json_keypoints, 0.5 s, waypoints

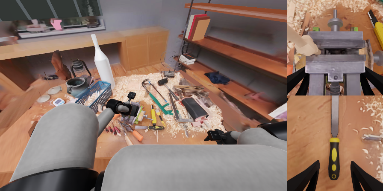R 249 -290 100, 2 51 -86, 100 -3 0, 49. L 479 142 102, 53 -19 -83, -34 -94 0, 74. Base. Camera 64 61 677, 69 0 -72, 0 -100 0
{"right": {"points": [246.9, -351.0, 203.2, 214.3, -289.3, 99.6, 283.5, -291.4, 99.7]}, "left": {"points": [415.9, 165.0, 201.6, 463.1, 97.8, 102.2, 495.5, 186.1, 102.4]}, "base": [0.0, 0.0, 0.000]}

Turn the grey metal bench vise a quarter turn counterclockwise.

{"right": {"points": [247.1, -351.0, 203.3, 214.0, -289.3, 99.6, 284.3, -291.5, 99.8]}, "left": {"points": [414.3, 135.1, 208.4, 485.6, 102.1, 113.9, 490.0, 155.2, 113.7]}, "base": [-0.1, 0.0, 0.000]}
